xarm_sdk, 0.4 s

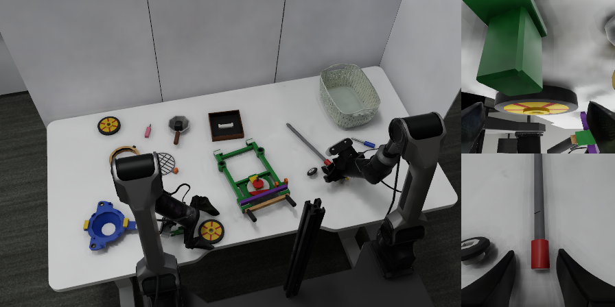R 310 -247 15, 63 25 -73, 41 -91 4, 39. L 170 154 19, -24 -68 -69, 95 -32 -1, 99. Camera -433 230 1231, 57 -12 -81, -21 -98 0
right.set_servo_cartesian([310.2, -247.1, 15.2, 177.0, -42.8, 26.1])
right.set_gripper_position(331)
left.set_servo_cartesian([169.9, 153.6, 19.3, -179.5, 46.3, 71.7])
left.set_gripper_position(838)

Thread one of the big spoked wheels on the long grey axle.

right.set_servo_cartesian([315.6, -246.4, 18.8, 176.2, -43.9, 26.6])
right.set_gripper_position(338)
left.set_servo_cartesian([171.0, 154.5, 16.7, -179.8, 45.2, 71.2])
left.set_gripper_position(792)
